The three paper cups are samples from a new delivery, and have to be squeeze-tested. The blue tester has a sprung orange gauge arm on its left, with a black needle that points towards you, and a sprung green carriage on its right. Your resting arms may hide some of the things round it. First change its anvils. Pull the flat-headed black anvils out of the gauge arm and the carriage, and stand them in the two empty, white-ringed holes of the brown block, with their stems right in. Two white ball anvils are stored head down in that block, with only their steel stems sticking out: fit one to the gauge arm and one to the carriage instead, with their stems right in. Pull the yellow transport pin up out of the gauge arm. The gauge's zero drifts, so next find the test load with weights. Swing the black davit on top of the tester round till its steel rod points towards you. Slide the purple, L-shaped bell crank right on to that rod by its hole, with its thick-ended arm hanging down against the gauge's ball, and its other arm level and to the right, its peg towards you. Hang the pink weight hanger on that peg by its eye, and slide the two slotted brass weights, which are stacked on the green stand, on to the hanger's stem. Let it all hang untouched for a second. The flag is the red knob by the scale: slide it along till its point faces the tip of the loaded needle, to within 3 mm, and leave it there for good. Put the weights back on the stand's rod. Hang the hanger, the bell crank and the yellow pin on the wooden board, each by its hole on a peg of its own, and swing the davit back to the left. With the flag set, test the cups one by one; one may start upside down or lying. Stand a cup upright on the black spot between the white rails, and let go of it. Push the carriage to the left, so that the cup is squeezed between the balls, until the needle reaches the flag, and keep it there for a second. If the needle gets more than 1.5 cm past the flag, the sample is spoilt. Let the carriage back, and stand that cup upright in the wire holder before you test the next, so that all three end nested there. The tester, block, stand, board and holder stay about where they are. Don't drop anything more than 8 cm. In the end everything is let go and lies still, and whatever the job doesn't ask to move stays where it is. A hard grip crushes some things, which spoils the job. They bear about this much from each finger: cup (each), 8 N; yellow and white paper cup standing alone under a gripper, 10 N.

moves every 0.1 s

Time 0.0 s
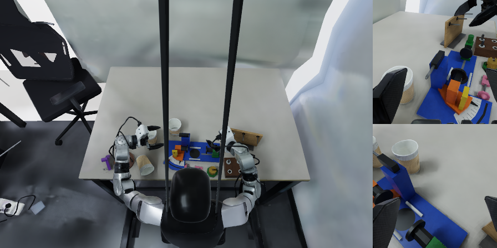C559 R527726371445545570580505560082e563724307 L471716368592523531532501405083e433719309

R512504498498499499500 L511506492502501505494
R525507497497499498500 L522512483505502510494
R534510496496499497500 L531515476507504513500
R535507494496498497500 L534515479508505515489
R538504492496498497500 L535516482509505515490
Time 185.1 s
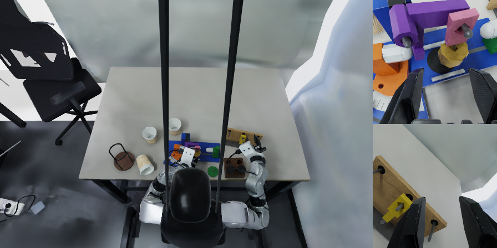C559 R569717365500519598573433513031e568731282 L502744353532560573592498461047e457738303

L479483478505517491493
L477487481507519491493
L473491487509521495493
L475490493512521497500e448472466
L477491498512521500500
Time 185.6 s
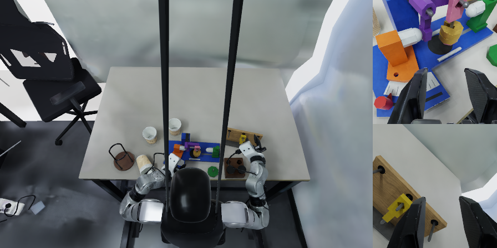C559 R569717365500519598573433513031e568731282 L491742346557552563576495435039e436732291

L479493500511521501500
L480496503509521503495
L478500505507521506495
L478502506505521508495
L478505506503520510500
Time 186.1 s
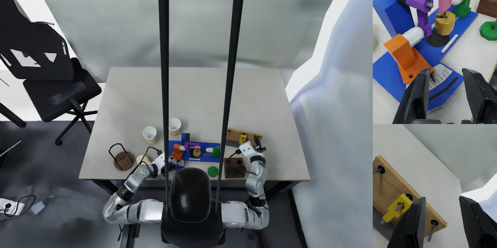C559 R569717365500519598573433513031e568731282 L483742346573552545550505414033e425720288

L479507506501519511500
L478509506499519513500
L478510507497518514500
L478511507495517515500
L479513507493514514500
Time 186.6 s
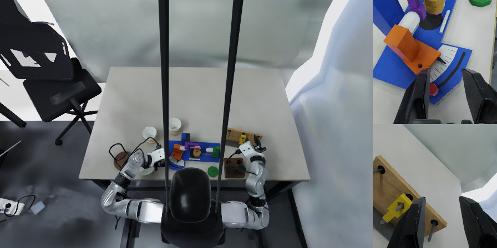C559 R569717365500519598573433513031e568731282 L477745349572566522521509403032e425715296

L480513507493512513500
L482511506494509511500
L486509506495506509500
L488506506496504508500
L490505507497504507500
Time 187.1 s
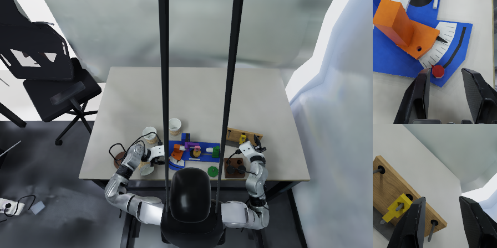C559 R569717365500519598573433513031e568731282 L472750351564577506506503400032e427713304

L490504507498504506500
L490504507498503505500
L491502507498503505500
L493500506499501503500
L495498504
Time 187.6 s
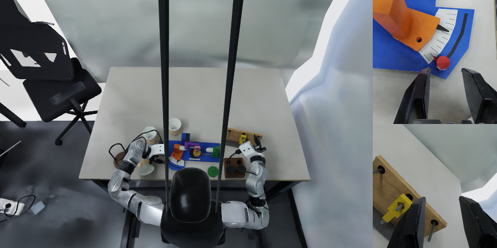C559 R569717365500519598573433513031e568731282 L470752352559581499500499400032e429713308

L496497503e498494500
L497496504
L498495504
L499496503
L499496503
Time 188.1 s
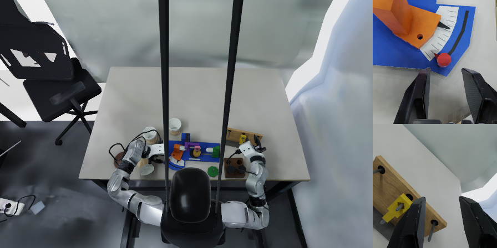C559 R569717365500519598573433513031e568731282 L469752353558581500500499400032e429712308

L499497502
L499499502
hold
hold
hold
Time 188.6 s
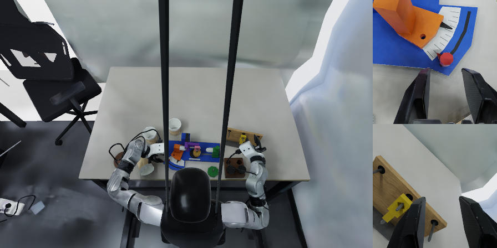C559 R569717365500519598573433513031e568731282 L469752353558581501501500400032e429712308

hold
L504507499
L508511499
L510514498
L506512498
L505510498
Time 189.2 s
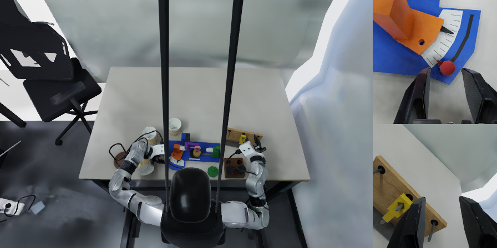C559 R569717365500519598573433513031e568731282 L472755353559581501501500400032e430713309

L504510498
L504510498
L504510498
L504510499
L504510499
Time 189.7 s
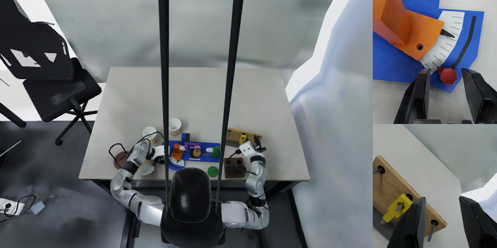C559 R569717365500519598573433513031e568731282 L474757353559581501501500400032e431715309

L501507498e500498501
L499503498e498496500
L499501498500500501474
L502501498500501500474
L501500499500501500486
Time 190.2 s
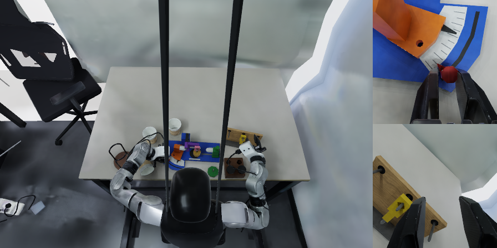C559 R569717365500519598573433513031e568731282 L473759353558582502502501400015e431714309

L501500498500501500492
L501501498500501500492
L501500498500501500492
hold
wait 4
L507500495500493500490
